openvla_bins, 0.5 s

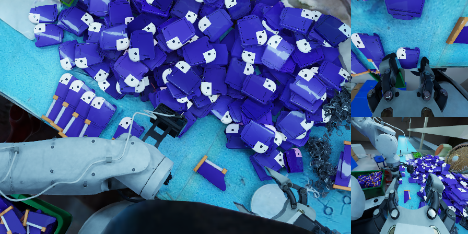R 132 120 821, -75 -65 12, 65 -76 1, 74. L -52 106 1031, 5 10 99, 84 54 -9, 59. Camera 1050, 0 -17 -99

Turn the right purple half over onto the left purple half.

128 128 128 128 128 128 161 129 125 111 128 128 128 131
